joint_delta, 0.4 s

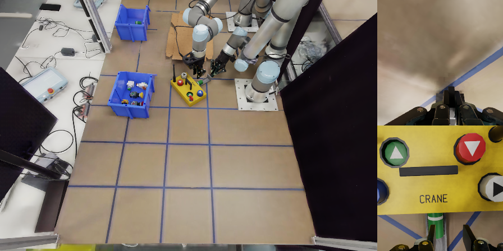R joints 140 -48 69 -112 -90 15, 388 288 87, -1 0 -100, 57 -82 -1, 36. L joints -117 -97 -158 2 122 120, 279 232 29, 45 35 -82, -60 80 1, 9. Camera 465 1133 1020, -3 -46 -89, -100 -1 3

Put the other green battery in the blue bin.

R518497510493500508501 L500500500500500500491
